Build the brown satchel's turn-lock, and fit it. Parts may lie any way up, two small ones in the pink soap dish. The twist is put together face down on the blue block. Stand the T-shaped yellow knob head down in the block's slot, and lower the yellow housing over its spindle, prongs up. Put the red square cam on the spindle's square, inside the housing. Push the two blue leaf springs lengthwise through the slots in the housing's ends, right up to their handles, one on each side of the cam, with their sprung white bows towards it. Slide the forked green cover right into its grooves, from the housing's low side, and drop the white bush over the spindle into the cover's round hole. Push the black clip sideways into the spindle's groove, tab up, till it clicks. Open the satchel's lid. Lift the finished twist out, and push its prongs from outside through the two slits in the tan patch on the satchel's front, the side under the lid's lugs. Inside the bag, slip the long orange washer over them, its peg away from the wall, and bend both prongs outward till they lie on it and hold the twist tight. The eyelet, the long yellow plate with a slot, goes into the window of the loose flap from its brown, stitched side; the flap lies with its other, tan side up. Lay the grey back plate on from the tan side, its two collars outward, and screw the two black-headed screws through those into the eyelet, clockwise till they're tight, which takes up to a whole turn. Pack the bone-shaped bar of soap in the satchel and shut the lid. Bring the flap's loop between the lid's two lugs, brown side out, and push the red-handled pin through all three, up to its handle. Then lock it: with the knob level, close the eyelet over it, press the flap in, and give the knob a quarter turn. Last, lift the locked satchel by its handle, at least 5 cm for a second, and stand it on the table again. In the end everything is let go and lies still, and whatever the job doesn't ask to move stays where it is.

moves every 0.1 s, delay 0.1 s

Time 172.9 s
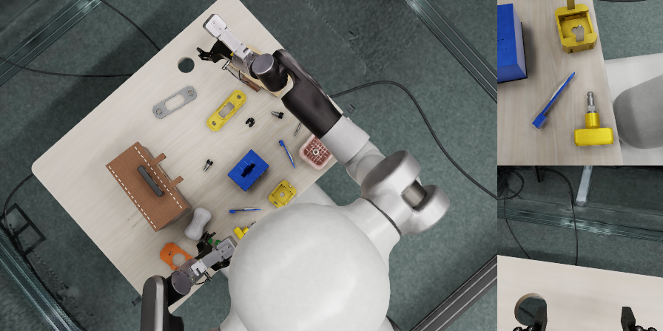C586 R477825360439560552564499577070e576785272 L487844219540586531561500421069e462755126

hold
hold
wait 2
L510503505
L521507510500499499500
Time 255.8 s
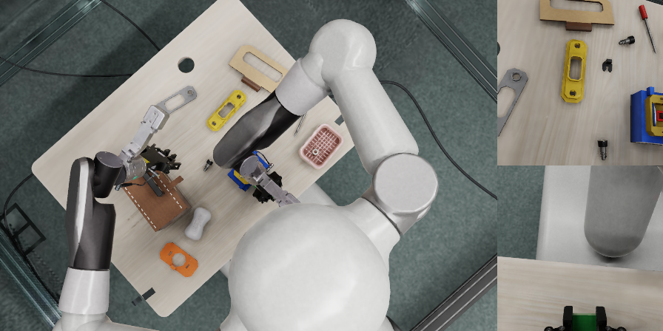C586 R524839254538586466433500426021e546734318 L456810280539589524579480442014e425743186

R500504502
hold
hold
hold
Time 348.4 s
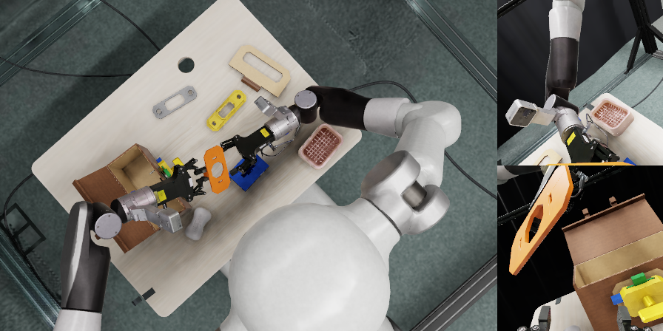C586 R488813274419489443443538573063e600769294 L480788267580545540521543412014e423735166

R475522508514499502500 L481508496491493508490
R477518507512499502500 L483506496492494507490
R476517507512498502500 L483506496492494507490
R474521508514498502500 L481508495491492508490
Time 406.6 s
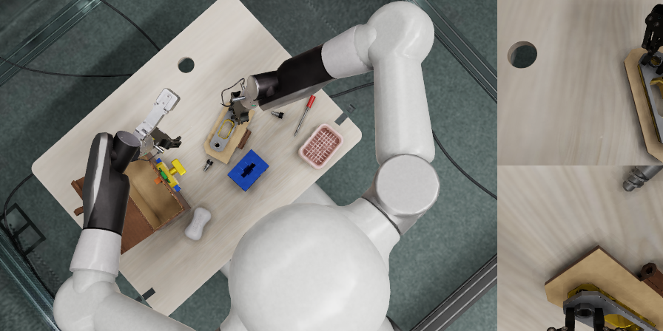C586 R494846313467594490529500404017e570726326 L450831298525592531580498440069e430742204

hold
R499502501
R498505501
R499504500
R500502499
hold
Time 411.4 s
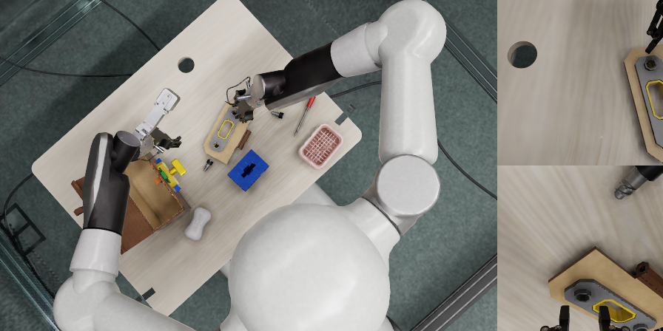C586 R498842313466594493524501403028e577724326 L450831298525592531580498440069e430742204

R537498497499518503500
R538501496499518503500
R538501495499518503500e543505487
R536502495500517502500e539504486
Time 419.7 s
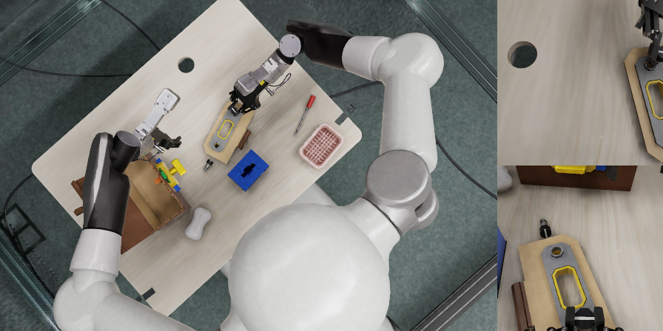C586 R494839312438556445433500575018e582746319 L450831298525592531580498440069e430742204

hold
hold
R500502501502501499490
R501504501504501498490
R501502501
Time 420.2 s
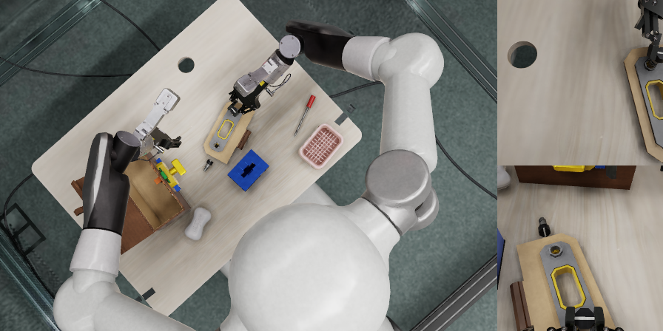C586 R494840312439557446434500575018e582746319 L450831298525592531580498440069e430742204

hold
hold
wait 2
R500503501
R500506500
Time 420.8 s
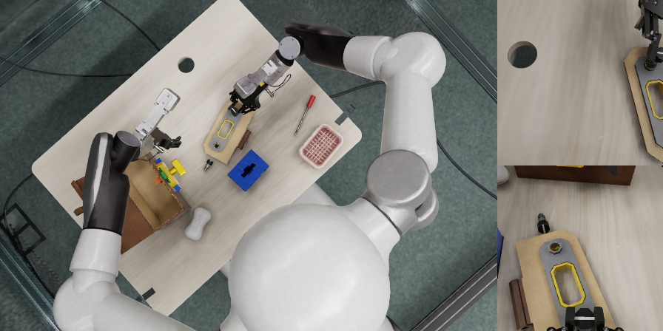C586 R494840313439559447434499575018e583745319 L450831298525592531580498440069e430742204

R500506500
R501507499
R501508499
R501507499
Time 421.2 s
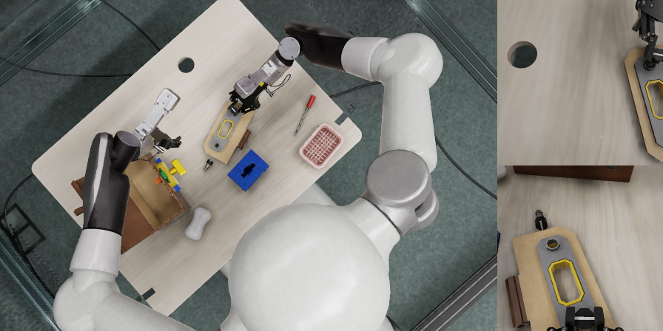C586 R494842313438559447434498575018e582747319 L450831298525592531580498440069e430742204

R501505498
R502505498
R503505498
R503505498
R503505498
R503505498
R503505498
R503505498
R503505498
R503505498
R503505498
R503505498
R503505498
R503503497
R503502496
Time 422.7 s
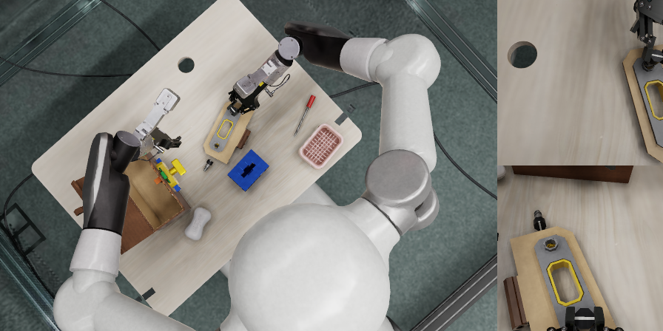C586 R493842313438558447434498575018e581747319 L450831298525592531580498440069e430742204

R504502498
R503502501
R501502502
R500503499
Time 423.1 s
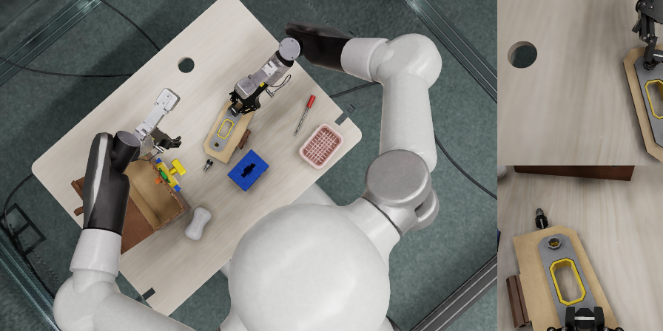C586 R494842313439559447434498575018e581747319 L450831298525592531580498440069e430742204

R500503498
R500502499
hold
hold
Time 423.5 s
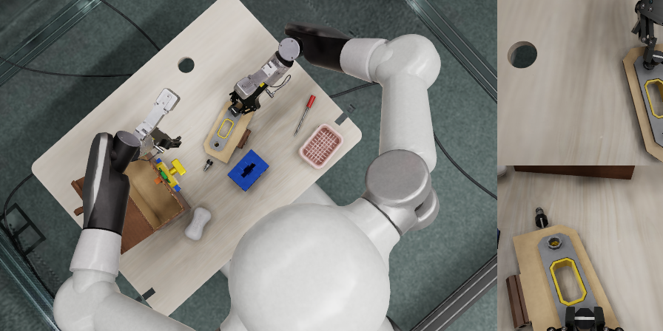C586 R494843313439559447434499575018e581747319 L450831298525592531580498440069e430742204

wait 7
R500500500500500500514
R500500500500500500508
R500500500500500500506
hold
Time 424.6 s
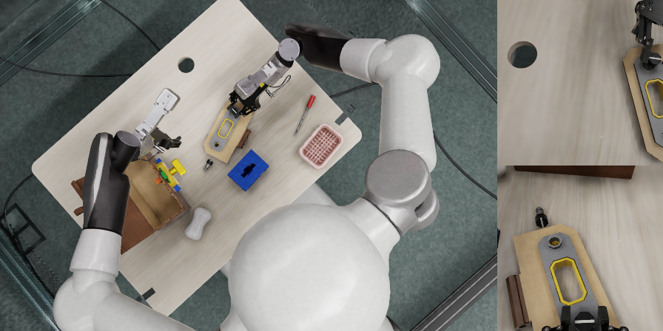C586 R494843313439559447434499575025e581747319 L450831298525592531580498440069e430742204

hold
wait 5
R508493507
R516485513
R507482500503497497506
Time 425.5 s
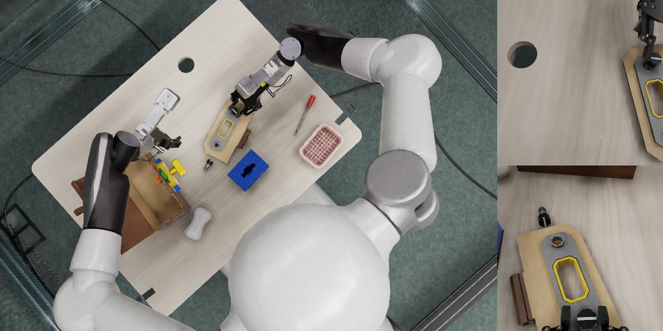C586 R496842314439559447434499575025e582746319 L450831298525592531580498440069e430742204

R492483481507493494506
R489487481505494497500
R488492482504495497500
R487499476506495494500
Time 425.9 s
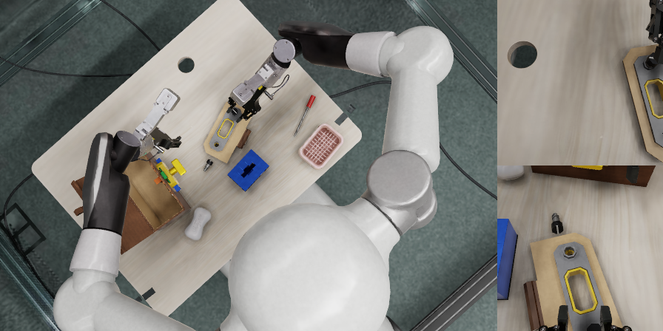C586 R495837309447566447429499570031e584741321 L450831298525592531580498440069e430742204

R481495470506493496500
R482501471506493496500
R483507473506493495500
R484507472505493495500
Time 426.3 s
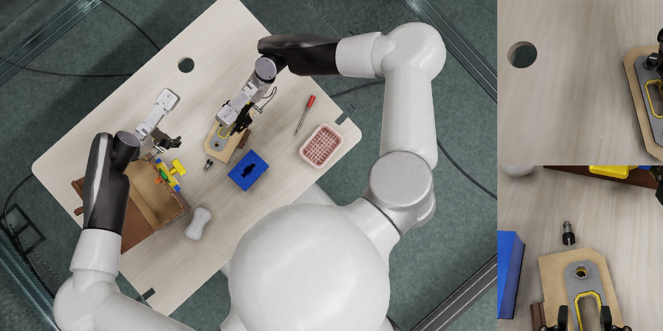C586 R489838298457574449423499564031e580740322 L450831298525592531580498440069e430742204

R489503483503496497500e489507498
R492504487503497498500e492507497
R494507487502497498500
R493506485502497498500
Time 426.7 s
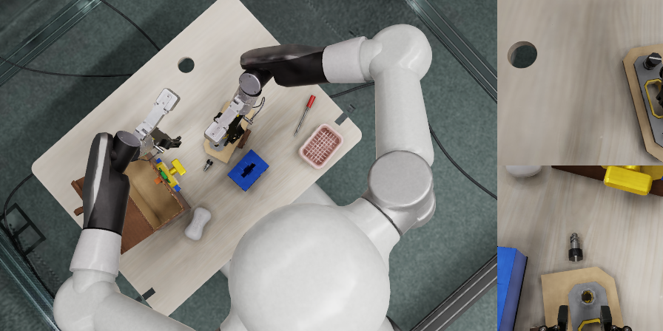C586 R485841292463579451420499560031e574742322 L450831298525592531580498440069e430742204

R495506489502498498500
R495504491502498498500
R496503493502498498500
R496503494
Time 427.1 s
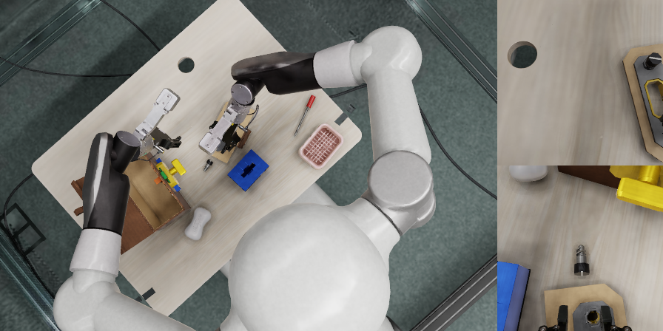C586 R483843287467581452418500557031e570743321 L450831298525592531580498440069e430742204

R496503495501498499500
R497504495502498499500
R498503496
R499501498
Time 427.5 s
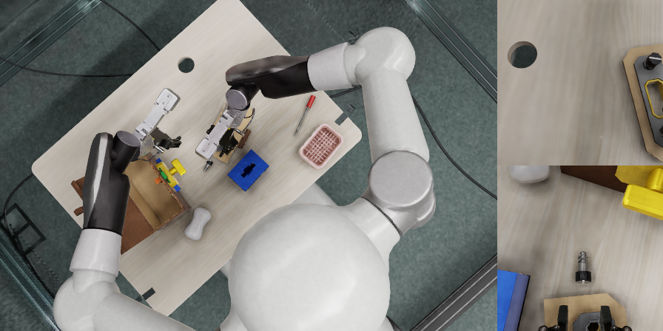C586 R482844285469582453417501555031e567744320 L450831298525592531580498440069e430742204

hold
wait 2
R495503494
R490506487
R491510486
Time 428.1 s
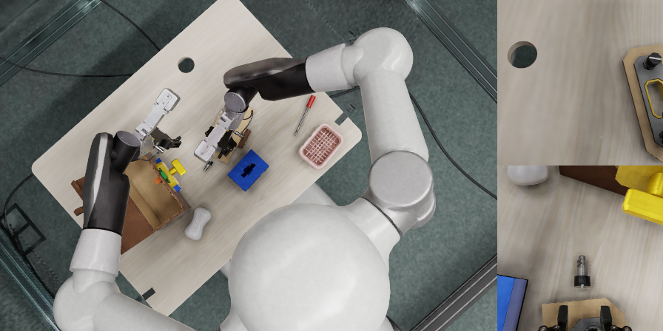C586 R480845283469583453417500555031e566745320 L450831298525592531580498440069e430742204

R495512490
R497512493
R497510494
R498509495
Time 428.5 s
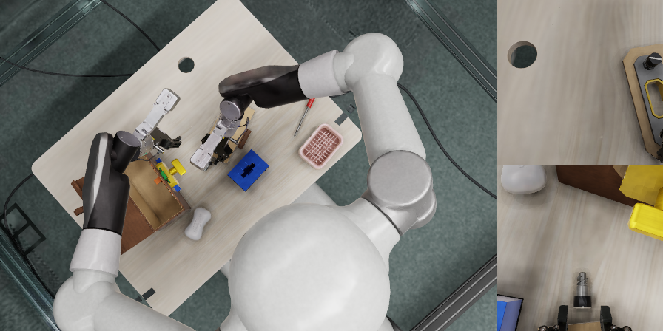C586 R478849279469583453417500555031e563747318 L450831298525592531580498440069e430742204

R499505497
R499505497
R498506497
R498507496
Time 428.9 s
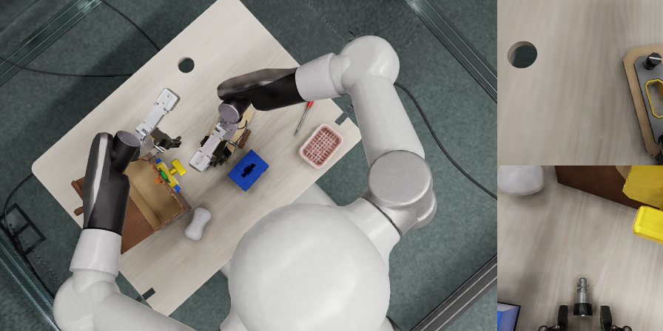C586 R477851278469583453417500555031e561749317 L450831298525592531580498440069e430742204

R498507496
R499505498500500499470
R500502499500500499470
R501501500500500500481
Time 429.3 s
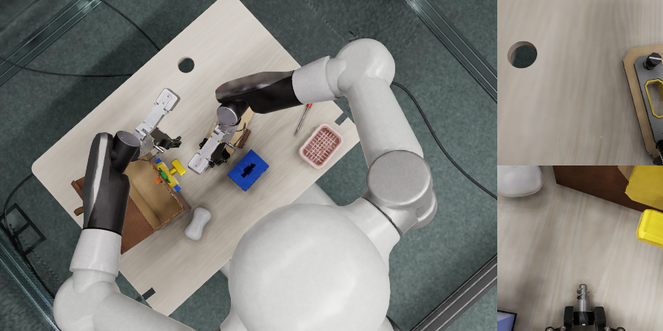C586 R476853277469583453417500555019e560750316 L450831298525592531580498440069e430742204

R501501500500500500484
R501501500500500500484
R501500500500500500484
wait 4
R501490500
R501479500
R499476504505496501490
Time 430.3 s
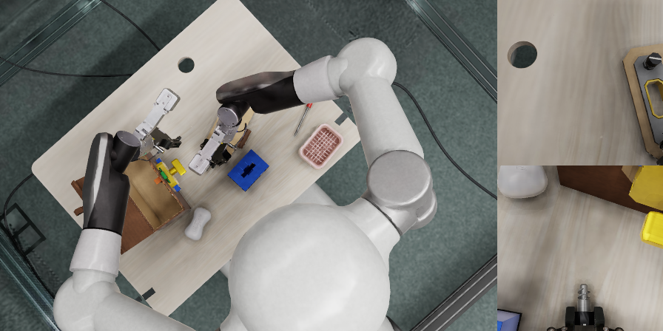C586 R477851276470583453417501555018e560749317 L450831298525592531580498440069e430742204

R499479506511491502490
R500485505514488502490
R500489505515488503490
R500492504515488503490
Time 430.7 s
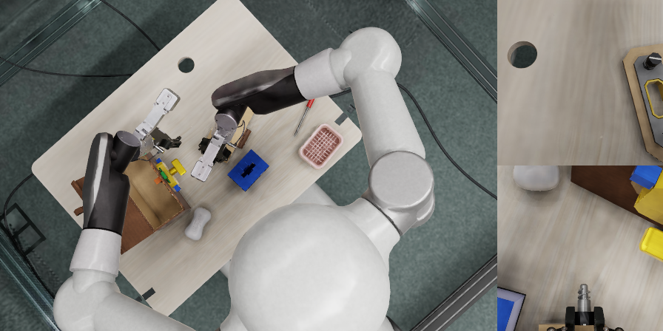C586 R478845279473589463411491544018e560743320 L450831298525592531580498440069e430742204

R501491503515487503490
R500491504515487503490
R500491504515488502490
R500492503515488502490
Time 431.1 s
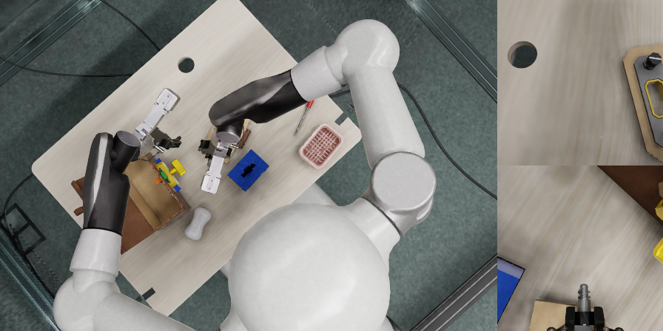C586 R479842281475594479405480524018e557737321 L450831298525592531580498440069e430742204

R500492503515487503490
R501494503515487503490
R501494503515488502490
R500495503515488502490
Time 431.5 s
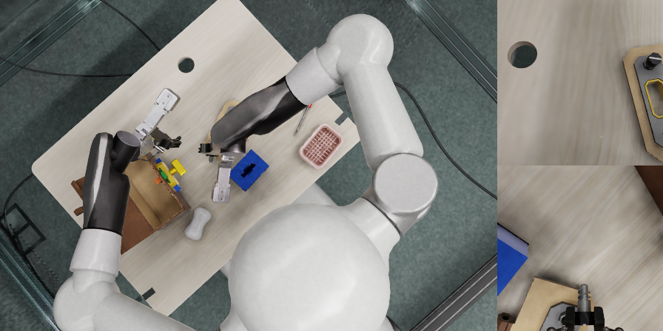C586 R479840283473596495404473502018e553733321 L450831298525592531580498440069e430742204

R500495503515487502490e488493498
R502497503515487502490e488494497
R502498502515488502490
R502498503515488502490
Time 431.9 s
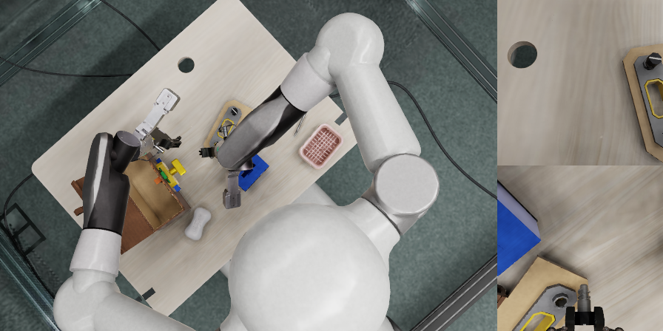C586 R479838285469594512406472479018e548730320 L450831298525592531580498440069e430742204

R502498503515487502490
R502499504515487501490
R502500503515488501490
R501501504515488502490e487504492
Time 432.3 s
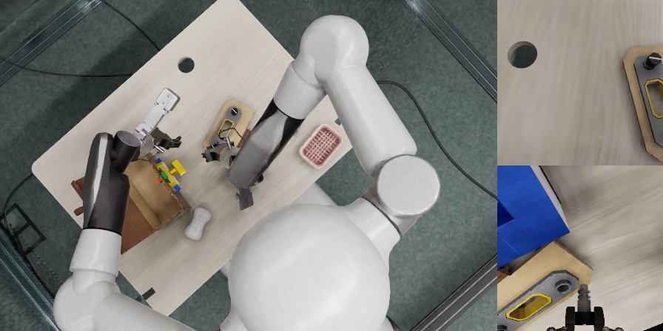C586 R480838287463589526413476458018e541727317 L450831298525592531580498440069e430742204

R502502503515487502490e489507492
R505504502515488501490
R504503501515488501490
R502502502515487502490e486507489
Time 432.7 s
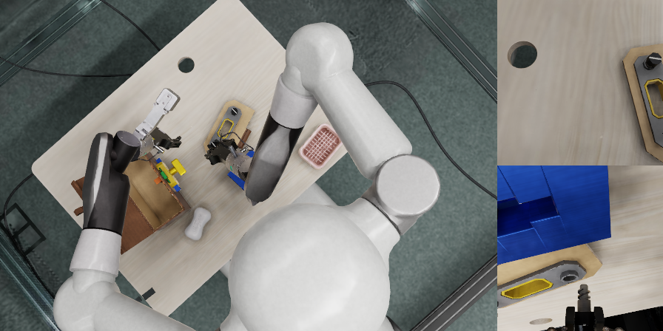C586 R481839288454581537423484439018e535728314 L450831298525592531580498440069e430742204

R501502504515487502490e490511490
R505505504515489501490
R503503503516489502490
R504504502509494501490e510518502
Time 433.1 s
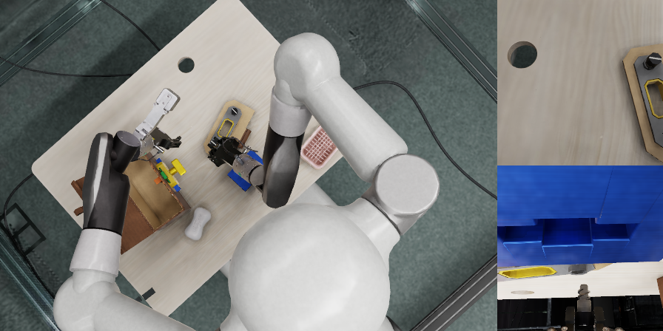C586 R480838290443569545436497423018e531732310 L450831298525592531580498440069e430742204

R505505501e508508503
R501501502
hold
hold
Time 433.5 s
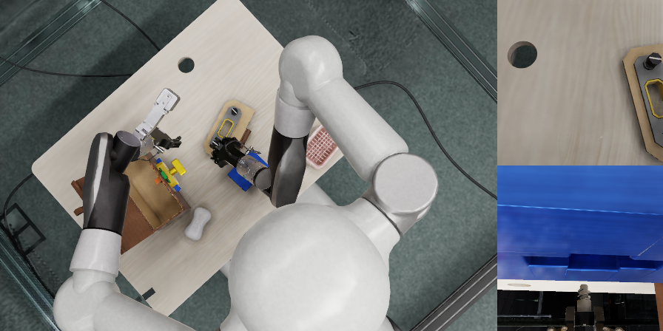C586 R481839290442567546439500421018e533736310 L450831298525592531580498440069e430742204

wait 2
R499502501499501499490
R499503501497501499490
R499502500e513506506
Re510506505
R502501500
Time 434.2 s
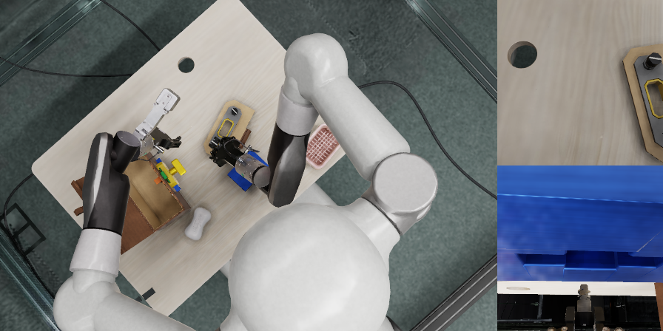C586 R481840290442568545438499421017e535737312 L450831298525592531580498440069e430742204

hold
hold
R500503500
R500506500
R500506500e514513503
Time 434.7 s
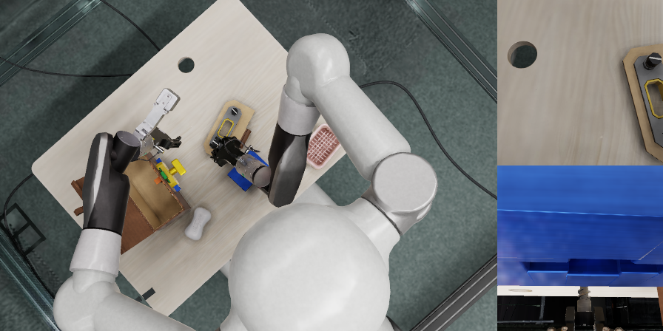C586 R481841291443569545438499422017e537738312 L450831298525592531580498440069e430742204

R500506498e518516504
R503508501
R502506500
R500503500e510508501
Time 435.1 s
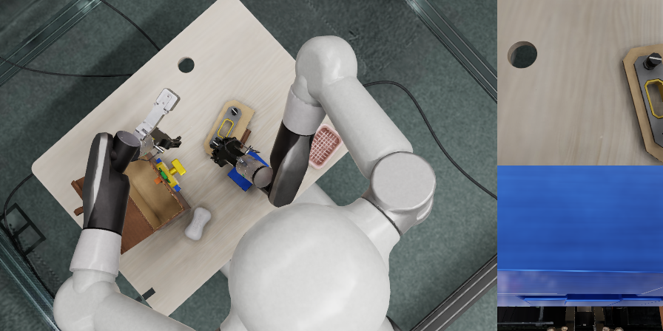C586 R481843290443569545438499422017e541742313 L450831298525592531580498440069e430742204

Re509507502
R502501501
hold
hold
